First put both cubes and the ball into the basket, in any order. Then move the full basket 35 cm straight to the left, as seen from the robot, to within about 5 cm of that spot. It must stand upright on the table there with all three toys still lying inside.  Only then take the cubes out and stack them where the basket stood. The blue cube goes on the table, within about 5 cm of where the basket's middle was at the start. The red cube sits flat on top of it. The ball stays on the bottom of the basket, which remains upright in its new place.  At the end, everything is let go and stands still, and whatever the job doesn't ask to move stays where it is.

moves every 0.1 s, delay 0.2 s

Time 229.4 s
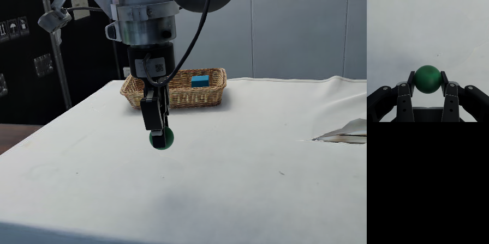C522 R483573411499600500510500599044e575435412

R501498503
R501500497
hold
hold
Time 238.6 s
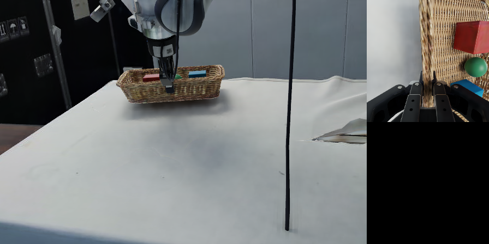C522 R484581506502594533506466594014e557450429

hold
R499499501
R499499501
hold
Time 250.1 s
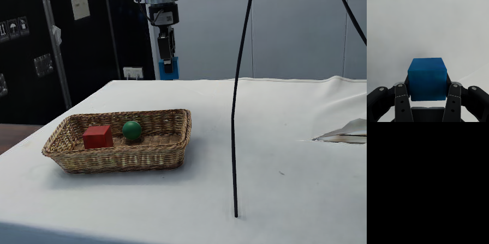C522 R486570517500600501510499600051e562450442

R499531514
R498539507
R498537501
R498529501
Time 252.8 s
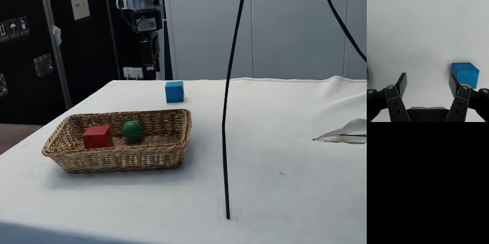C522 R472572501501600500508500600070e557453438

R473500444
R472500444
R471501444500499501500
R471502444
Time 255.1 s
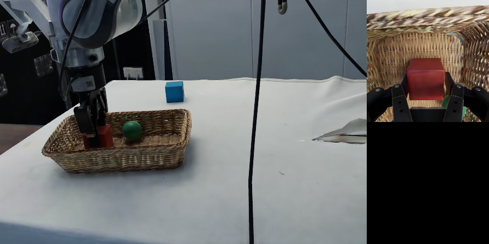C522 R445590449501600500510499599051e544465421

R500500500499500500460
R499488500499500500460
R499476499
R500460500
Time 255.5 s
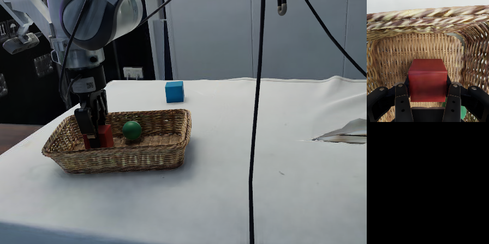C522 R445589450500600500510500599051e545463421

R502455502
R506465510
R510476516
R507492512
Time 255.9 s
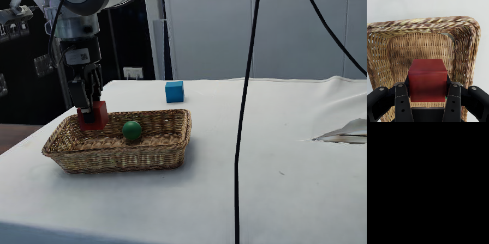C522 R445572451500600500510500599051e549457421

R502498503
R499501496
R499501498
R500500502
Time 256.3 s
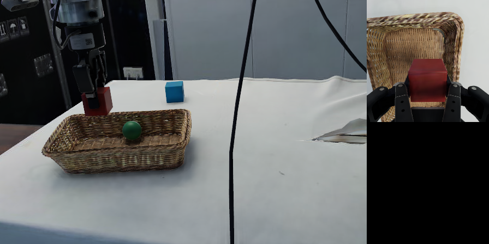C522 R447569454500600499510500600051e551455422

hold
hold
hold
R504500510
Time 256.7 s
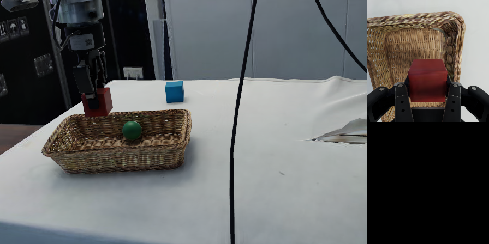C522 R447570454501600500510500599051e551455422

R510500521
R519500538
R524499546
R526499551
R526500551
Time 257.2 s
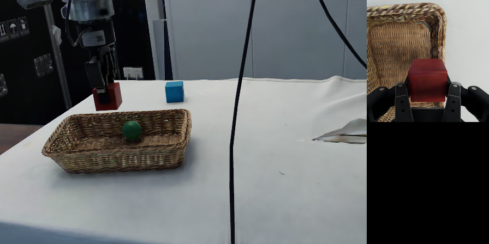C522 R455570468501600500510500599051e554453427

R527500552
R527500552
R526499552
R526500552
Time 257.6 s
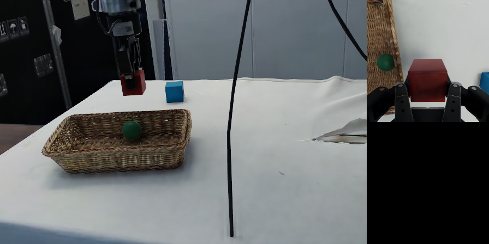C522 R465570488501600500510500599051e557451433

R526500552
R525500553
R522500548
R520500544
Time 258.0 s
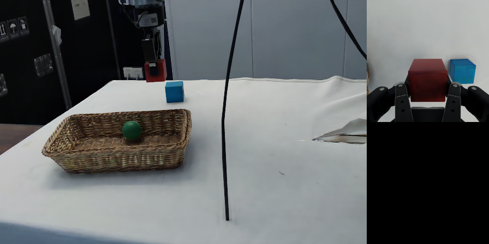C522 R479569514501600500510500599050e560452442

R514505531
R509509521500499500490
R502517508
R498522502
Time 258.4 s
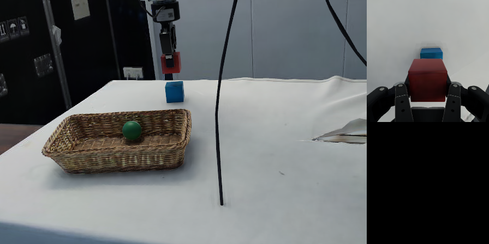C522 R487571528501600500510500600050e561455449

R498520500
R499515501
R499506502500500501537
R499502501500500501537
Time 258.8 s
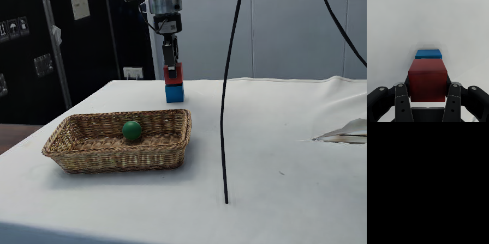C522 R487579528501600500509500600050e559458450

R498501500500500501537
R499501500499500501530
R499501500499500501521
R500501500500500500512
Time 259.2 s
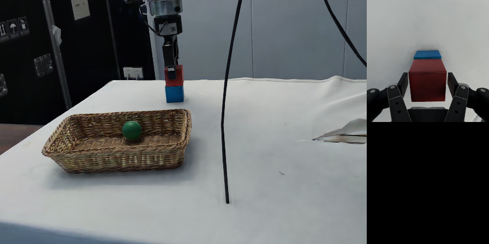C522 R487579528501600500509500600075e559459451

hold
hold
hold
hold
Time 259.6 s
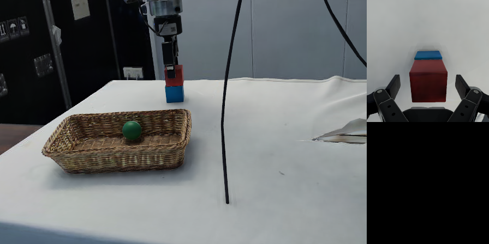C522 R487579528500600500509500600088e559459451

hold
hold
R499491500
R499481500
R501465500
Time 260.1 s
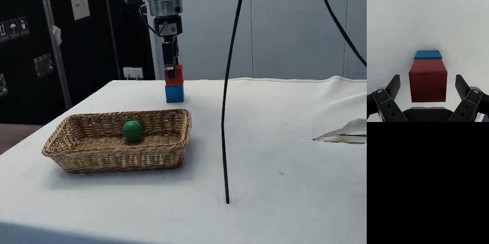C522 R487579529500600500509500600088e560458450

R502456499
R502457499
R501462499
R501475499
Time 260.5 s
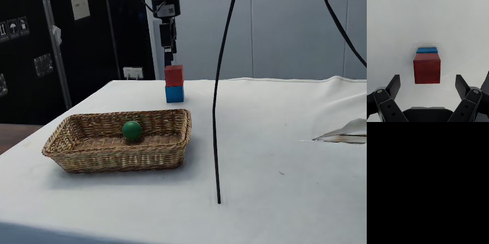C522 R486562529500600500509500600088e563453448

R501483499
R501493499
R501498500
hold
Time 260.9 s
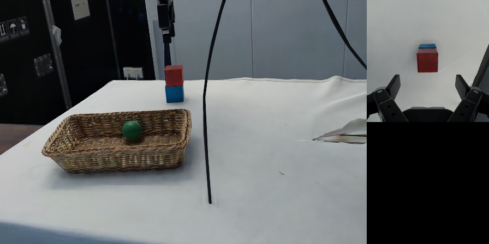C522 R486555529500600500509500600088e565450447

hold
hold
hold
hold
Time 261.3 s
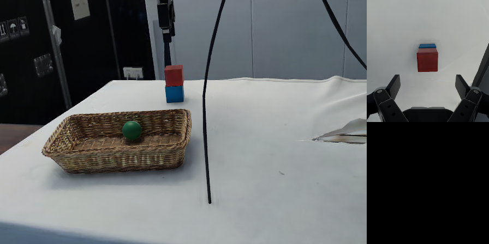C522 R487554529500600500509500600088e565450447

hold
hold
hold
hold
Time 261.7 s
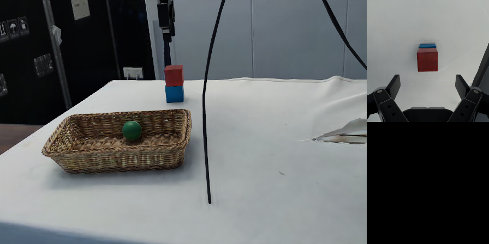C522 R487554529500600500509500600088e565450447

hold
hold
hold
hold
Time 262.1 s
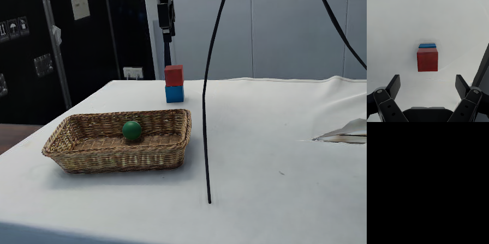C522 R487554529500600500509500600088e565450447

done
